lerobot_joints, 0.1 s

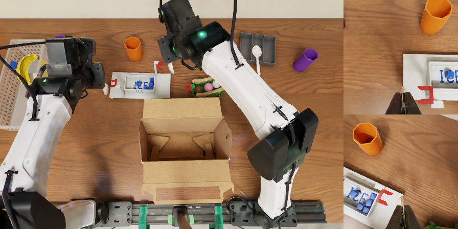R joints 33 120 118 -50 5 7, 474 28 217, 55 24 -80, 39 -92 0, 3. L joints 1 86 66 -30 2 2, 407 259 186, 64 -1 -77, -2 -100 0, 4. Camera 61 33 788, 33 -1 -94, 0 -100 1
{"right_j1.pos": 33.2, "right_j2.pos": 120.1, "right_j3.pos": 117.7, "right_j4.pos": -50.1, "right_j5.pos": 5.5, "right_j6.pos": 7.5, "right_grip.pos": 3, "left_j1.pos": 0.8, "left_j2.pos": 85.9, "left_j3.pos": 66.4, "left_j4.pos": -30.1, "left_j5.pos": 2.2, "left_j6.pos": 2.3, "left_grip.pos": 4}

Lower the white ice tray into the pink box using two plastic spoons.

{"right_j1.pos": 33.6, "right_j2.pos": 119.8, "right_j3.pos": 113.6, "right_j4.pos": -46.6, "right_j5.pos": 6.3, "right_j6.pos": 8.4, "right_grip.pos": 0, "left_j1.pos": 0.7, "left_j2.pos": 85.8, "left_j3.pos": 66.3, "left_j4.pos": -30.1, "left_j5.pos": 2.2, "left_j6.pos": 2.3, "left_grip.pos": 0}
